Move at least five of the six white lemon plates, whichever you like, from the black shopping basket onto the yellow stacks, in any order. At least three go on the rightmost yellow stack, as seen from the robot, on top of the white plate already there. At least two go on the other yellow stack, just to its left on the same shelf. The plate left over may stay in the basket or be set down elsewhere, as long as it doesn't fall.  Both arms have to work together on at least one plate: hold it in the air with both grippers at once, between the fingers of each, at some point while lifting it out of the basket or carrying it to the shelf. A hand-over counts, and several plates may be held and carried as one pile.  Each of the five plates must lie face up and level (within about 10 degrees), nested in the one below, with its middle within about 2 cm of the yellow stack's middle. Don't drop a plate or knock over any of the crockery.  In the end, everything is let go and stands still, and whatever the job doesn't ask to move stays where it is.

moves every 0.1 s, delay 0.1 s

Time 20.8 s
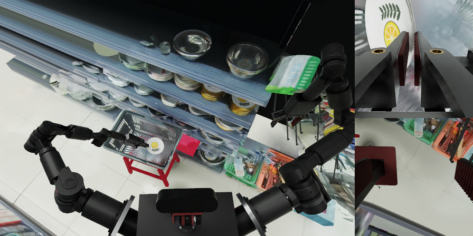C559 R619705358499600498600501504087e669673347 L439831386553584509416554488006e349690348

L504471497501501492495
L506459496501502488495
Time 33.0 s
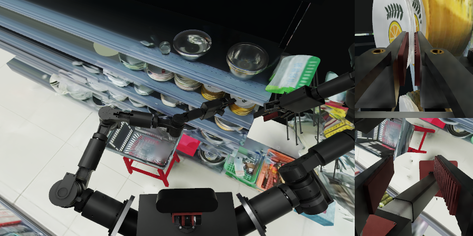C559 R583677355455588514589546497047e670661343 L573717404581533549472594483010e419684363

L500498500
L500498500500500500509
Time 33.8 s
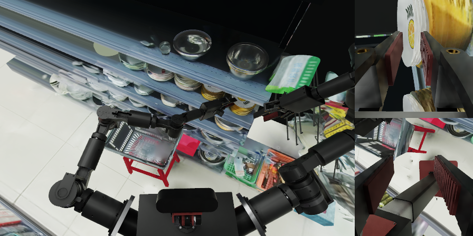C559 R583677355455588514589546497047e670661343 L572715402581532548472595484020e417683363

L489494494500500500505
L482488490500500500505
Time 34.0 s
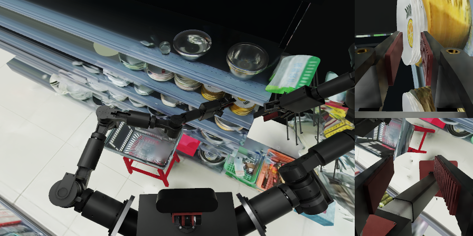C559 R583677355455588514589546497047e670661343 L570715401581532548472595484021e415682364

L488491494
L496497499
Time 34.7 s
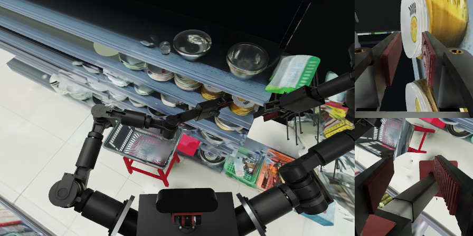C559 R583677355455588514589546497047e670661343 L567712399581532549472595483023e412680364

L503506437500501501500e519484495
L499505426e523479493
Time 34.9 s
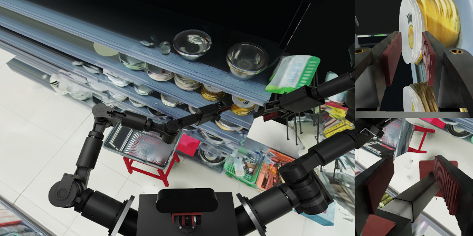C559 R583677355455588514589546497047e670661343 L567714386581533549473594482023e416677363

L494504434e522480493
L494502456e515487494
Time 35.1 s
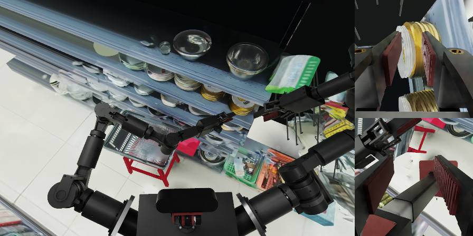C559 R583677355455588514589546497047e670661343 L566714372581533548472594482023e420673362

L497501481e507495497
L500500496
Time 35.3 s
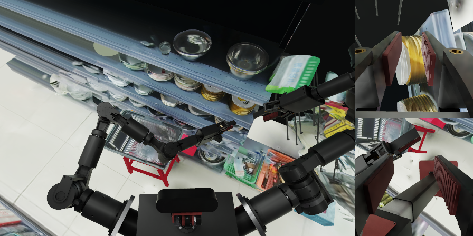C559 R583677355455588514589546497047e670661343 L566715367581533548471594483023e422672362

hold
hold
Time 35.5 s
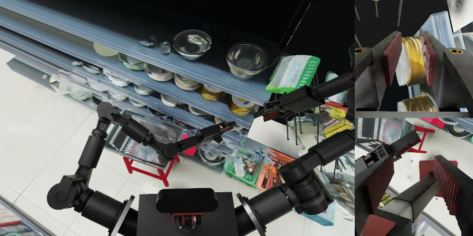C559 R583677355455588514589546497047e670661343 L566715366581533548471594483023e422672361

hold
hold
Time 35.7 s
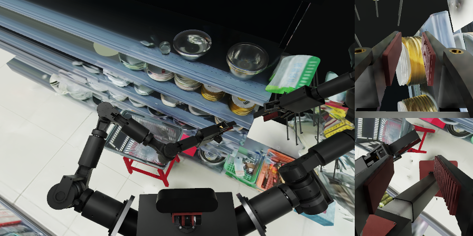C559 R583677355455588514589546497047e670661343 L566715366581533548471594483023e422672361

hold
hold
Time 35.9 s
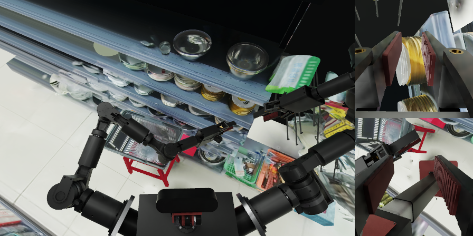C559 R583677355455588514589546497047e670661343 L566715366581533548471594483023e422672361

hold
hold
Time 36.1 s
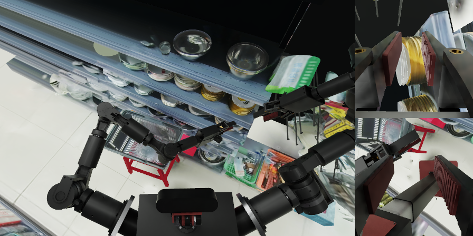C559 R583677355455588514589546497047e670661343 L566715366581533548471594483023e422672361

hold
hold
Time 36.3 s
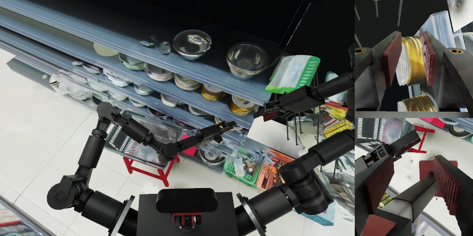C559 R583677355455588514589546497047e670661343 L566715366581533548471594483023e422672361

hold
hold
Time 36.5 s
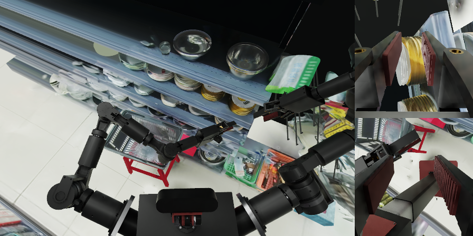C559 R583677355455588514589546497047e670661343 L566715366581533548471594483023e422672361

done
